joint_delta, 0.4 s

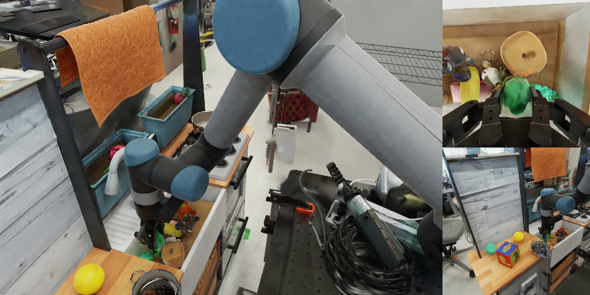R joints -189 -32 95 -153 -90 171, 649 34 -22, -1 0 -100, 0 100 0, 34. Camera 276 515 664, 30 -78 -56, -93 -36 0

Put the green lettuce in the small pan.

R533369577536499534466
